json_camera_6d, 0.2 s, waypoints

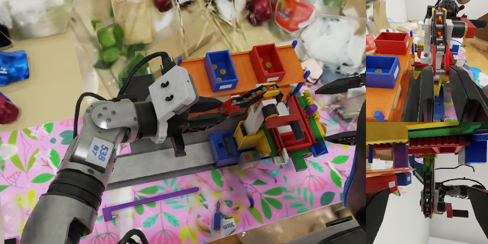R 231 -13 681, -96 14 23, 3 89 -45, 80. L 52 -16 612, 92 -11 38, 28 86 -42, 16. Camera 715, 10 -45 -89
{"right": {"position": [0.231, -0.013, 0.681], "rotation": [0.264, 0.426, 0.865, 0.025, 0.894, -0.448], "gripper": 0.080}, "left": {"position": [0.052, -0.016, 0.612], "rotation": [0.281, -0.490, -0.825, 0.279, 0.864, -0.418], "gripper": 0.016}}

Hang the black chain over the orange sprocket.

{"right": {"position": [0.231, -0.013, 0.681], "rotation": [0.263, 0.427, 0.865, 0.024, 0.894, -0.448], "gripper": 0.081}, "left": {"position": [0.058, -0.010, 0.623], "rotation": [0.177, -0.465, -0.868, 0.286, 0.868, -0.406], "gripper": 0.000}}
